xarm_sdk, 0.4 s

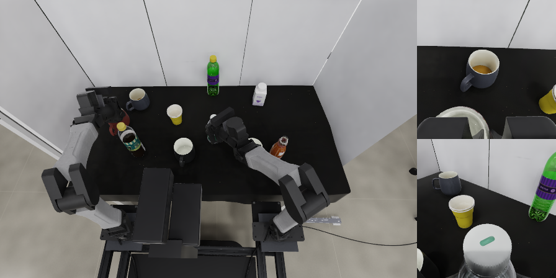R 397 -48 119, 74 58 -35, 62 -79 0, 58. L 455 348 146, 79 -16 -59, -9 -98 15, 7. Camera -95 -45 934, 48 2 -88, 1 -100 -2
right.set_servo_cartesian([396.8, -47.6, 118.8, 179.5, -69.5, 38.5])
right.set_gripper_position(665)
left.set_servo_cartesian([455.0, 348.3, 146.5, 165.7, -52.2, 6.4])
left.set_gripper_position(85)

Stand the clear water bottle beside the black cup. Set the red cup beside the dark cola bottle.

right.set_servo_cartesian([351.5, -37.4, 110.0, 180.7, -69.7, 37.7])
right.set_gripper_position(196)
left.set_servo_cartesian([404.1, 382.3, 137.0, 165.5, -51.6, 9.5])
left.set_gripper_position(4)
